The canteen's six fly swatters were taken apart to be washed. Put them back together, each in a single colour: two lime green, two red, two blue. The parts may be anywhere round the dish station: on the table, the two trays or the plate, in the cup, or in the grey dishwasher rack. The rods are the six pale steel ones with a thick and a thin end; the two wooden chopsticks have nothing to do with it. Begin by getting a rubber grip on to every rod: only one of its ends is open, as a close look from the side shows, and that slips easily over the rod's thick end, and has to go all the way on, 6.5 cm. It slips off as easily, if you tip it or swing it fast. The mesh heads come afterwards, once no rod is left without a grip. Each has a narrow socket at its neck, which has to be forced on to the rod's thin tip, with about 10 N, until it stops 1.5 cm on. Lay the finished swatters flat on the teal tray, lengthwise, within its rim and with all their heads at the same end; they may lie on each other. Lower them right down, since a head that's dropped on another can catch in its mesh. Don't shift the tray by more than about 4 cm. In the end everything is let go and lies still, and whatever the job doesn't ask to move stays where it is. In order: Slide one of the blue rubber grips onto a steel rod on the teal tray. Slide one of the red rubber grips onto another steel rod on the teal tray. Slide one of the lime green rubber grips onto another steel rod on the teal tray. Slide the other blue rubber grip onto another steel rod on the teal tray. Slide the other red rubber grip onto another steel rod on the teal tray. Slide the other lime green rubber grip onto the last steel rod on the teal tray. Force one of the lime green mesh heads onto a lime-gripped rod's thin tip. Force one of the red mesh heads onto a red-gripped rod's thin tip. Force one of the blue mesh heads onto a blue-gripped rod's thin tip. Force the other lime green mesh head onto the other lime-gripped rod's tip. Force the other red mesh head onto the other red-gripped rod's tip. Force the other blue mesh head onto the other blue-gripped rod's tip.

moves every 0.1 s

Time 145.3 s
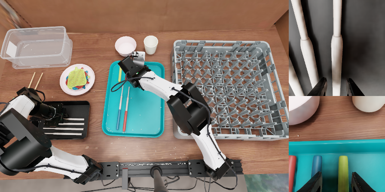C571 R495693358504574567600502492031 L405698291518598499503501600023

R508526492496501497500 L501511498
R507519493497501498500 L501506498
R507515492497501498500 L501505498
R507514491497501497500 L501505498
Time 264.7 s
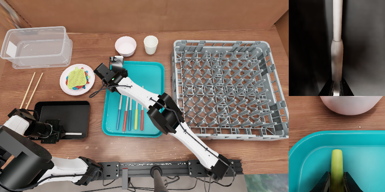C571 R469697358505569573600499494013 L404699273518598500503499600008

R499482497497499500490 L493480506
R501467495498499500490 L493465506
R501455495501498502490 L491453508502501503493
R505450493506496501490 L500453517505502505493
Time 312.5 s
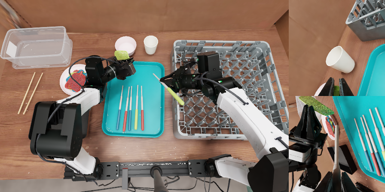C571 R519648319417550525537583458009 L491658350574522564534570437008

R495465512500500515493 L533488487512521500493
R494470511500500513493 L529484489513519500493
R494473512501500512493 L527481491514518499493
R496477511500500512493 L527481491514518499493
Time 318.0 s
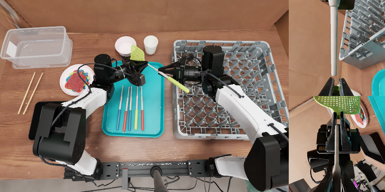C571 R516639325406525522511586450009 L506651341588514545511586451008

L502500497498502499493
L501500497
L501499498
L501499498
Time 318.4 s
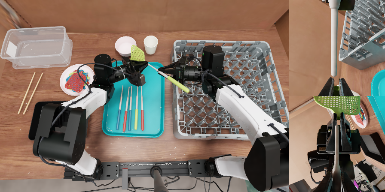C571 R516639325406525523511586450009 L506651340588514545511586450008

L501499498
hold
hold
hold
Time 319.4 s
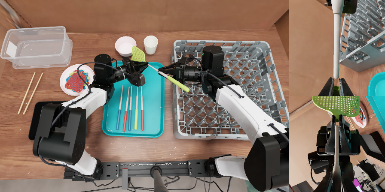C571 R516640325406526523510583445009 L506650340589514543512584447008

R500499500495502501493
hold
hold
hold
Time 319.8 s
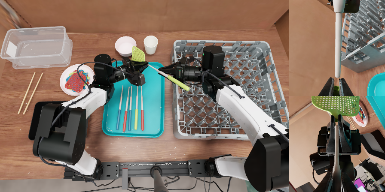C571 R516639325406526523508582443009 L506650340589514543513583446008

hold
hold
R499501500500499500493 L500500500501500500493
R499500499501498500493 L500500500502501500493
R499500499500499501493 L501500498501502500493
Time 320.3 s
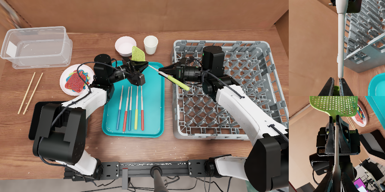C571 R516640325406526523508581442009 L506650340589514543513583447008

R499499499499499501493 L502501496499503499493
R499499499497499502493 L503500495498504499493
R499499499496499502493 L503500494497504498493
R499499498496499502493 L503500493497504498493
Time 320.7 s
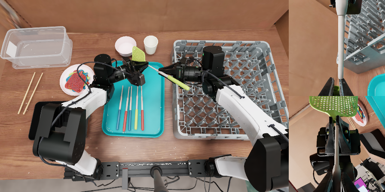C571 R516640325406526523508580441009 L506650339590513542513583446008

R499499498495499502493 L504500492496505498493
R498499498496499502493 L504500492497505498493
R498499499497499502493 L504499493498505498493
R499499499 L504499493499505498493
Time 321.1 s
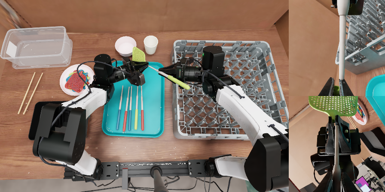C571 R516639324406526523507579439009 L506650339590513542514582444008

L503499493499505499493
L503500493499505499493
L503499494500504499493
L503499494500504499493
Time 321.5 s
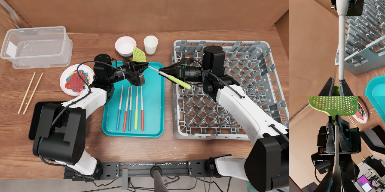C571 R516639324406525522506578438009 L507650339590513541514581444008

L503500495499504499493
L503500495499503499493
L503500496
R499501502 L503500497
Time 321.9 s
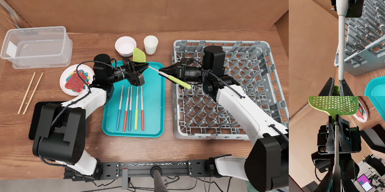C571 R516639324405525521506578437009 L506650338591513540514581443008

R499501502 L503500497
R500501502 L503500497
R500502502 L502500497
R500502502 L502500498
R500502502 L502501498
R500502502 L502500498
R500502502 L502500498
R500502502 L502500498
R500502502 L502500498
L502500498
L502500498
L502500498
L502500498
R500501501503500499493 L501501500502500501493
R500501501507499498493 L500501502504500502493
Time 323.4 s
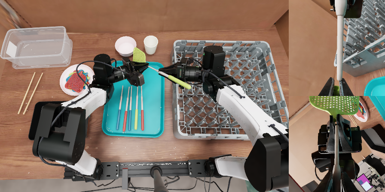C571 R516639324405524521506578438009 L506650338591513540514581443008

R500501501506499498493 L500501501504500502493
R500501501505499498493 L500501501504500502493
R500500501504500499493 L500501501503500502493
hold
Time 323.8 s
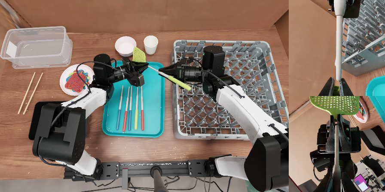C571 R516639324405524521508580441008 L506650338591513540513582445008

hold
hold
R500500501504500498493 L501501501502500501493
R500500501507499498493 L500501501504500502493
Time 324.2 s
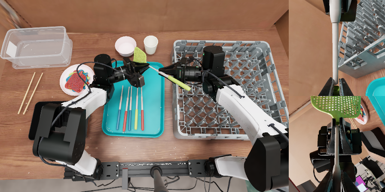C571 R516639324406525522508582443008 L507650337592512538511583446008

R500500500505499499493 L499501503503498502493
R500499499503499500493 L497501505502497501493
L497501504
R500498499 L497501504
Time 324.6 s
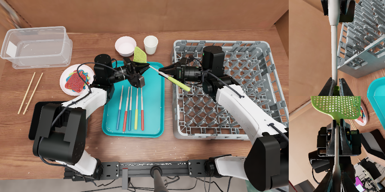C571 R516640324406525522509583445008 L507650337592512538510584447008

R500498499 L497501504
R500498499 L497501504
L497502504
L497502503
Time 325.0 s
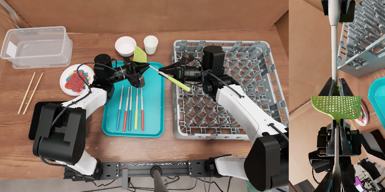C571 R516639325406525522509584446008 L507649337592512538510585448008

L497502503
L498503503
L498502503
L498502503
L498502503
L498502502
L498502502
L498502502
L498502502
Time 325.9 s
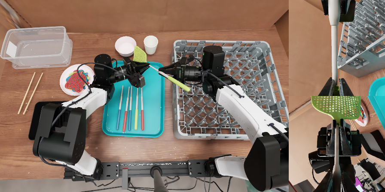C571 R516639325406525522509584446008 L507649338591512539511585448008

L498502502
L498502501
L498502501
L498502501
L498501502
L498501502
L498501502
L498501501
L499501501
L499501501
L499501501
L499501501
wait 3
R500499499497500501493 L499500500498500499493
R499498498495501501493 L500500499496501498493
R499498498494501502493 L500500498495501498493
R499498498494501502493 L501499497495502498493
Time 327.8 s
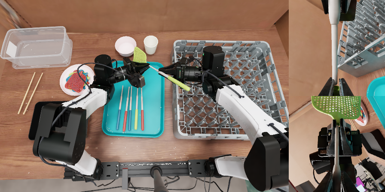C571 R516640325406525522508582443008 L507650338591513539511584447008

R499498498495500501493 L502498497496503498493
R499498498496500501493 L502498496496503498493
R499498497494500502493 L503497495495504497493
R499497497492501503493 L503497493493504496493
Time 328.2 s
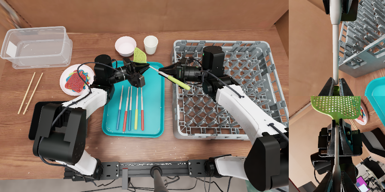C571 R516640325406525522507580440008 L507650337591513539512582444008

R499497497497499501493 L503497493497505498493
R499498496503497500493 L503497494501505499493
R499498498505498499493 L503496495503505500493
R499498499505498499493 L502496496503504500493
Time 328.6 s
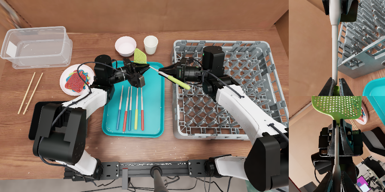C571 R516640324406525522507580440008 L507650337592513538512581443008

R499498499499500500493 L502496496500504498493
R499498499494501502493 L503496496496504497493
R499498498495500502493 L503496493496505497493
R499498498497500501493 L504495491498506497493
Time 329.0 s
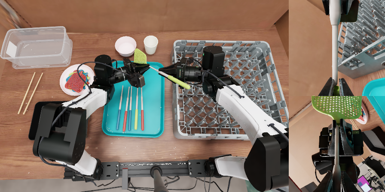C571 R516640324406525522506579438008 L507650337592513538513581442008

R499498498 L504495492499507498493
R499498498 L504495492499506498493
R499498498 L504495492499506498493
R499498498 L504495492499506498493
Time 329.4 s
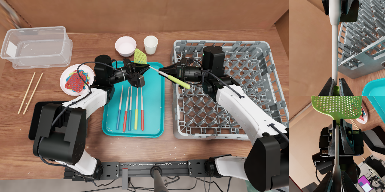C571 R516639324406525522506578438008 L507650337592513538513581442008

R499498498 L504495492499506498493
R499498498 L504495492499506498493
R499499499 L503495493499506498493
L503495494500505498493
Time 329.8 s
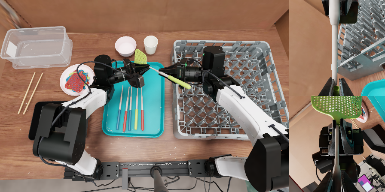C571 R516639324406525522506577437008 L507650336593512536512580441008

L504496495500504499493
L504496496500503499493
L504496497501503499493
L504496497
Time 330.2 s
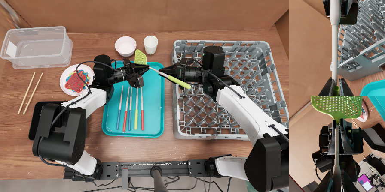C571 R516639324405525521506577437008 L507650336593512535512579440008

L504496497
L504497498
L503497498
L503497498
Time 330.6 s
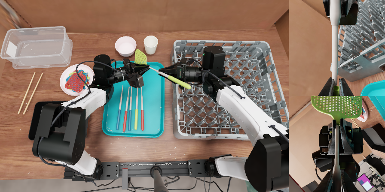C571 R516639324405524521506577437008 L507650335593512534512580441008

L503498498
L503498498
L503498498
L503498498
L503499498
L503499498
L503499498
L503499498
L503499498
L503499498
R499501501498500501493 L503499498499501500493
R500501501496501501493 L503499498
R500502501494501501493 L502499498497501499493
R500503501493502501493 L503500498496501499493
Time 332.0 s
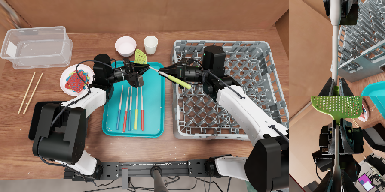C571 R516638324405524521505577436008 L507649336593511534512579440008

R500502501493502501493 L502499498496500499493
R500503501492502501493 L502499498497500499493
R500503501493501501493 L502499499
R500503501495501501493 L502499499
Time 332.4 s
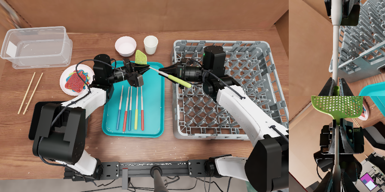C571 R516638324405524522504575434008 L507649335593511534513577438008

R500503501495501500493 L502499499
R500503501496501500493 L502499499
R500503501496501500493 L502499499
R500503501496501500493
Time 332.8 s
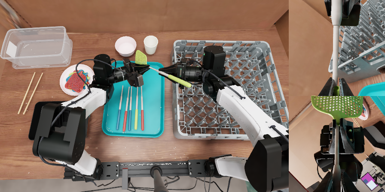C571 R516638324405524522504574433008 L507650335594512533513577437008

R500503501497501500493
R500503501
R500503501
R500503500
